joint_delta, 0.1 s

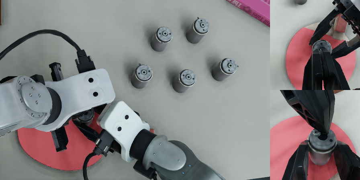R joints -23 -55 39 -19 46 15 10, 279 -39 43, 53 75 -40, 81 -58 0, 31. L joints -87 35 -65 -2 -73 65 -10, 282 -37 79, 13 -48 -86, -97 -25 -1, 0. Camera 147 -3 733, 24 -17 -96, -6 -98 16

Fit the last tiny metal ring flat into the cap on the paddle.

R503504502502498500496514 L482512512491482518490500
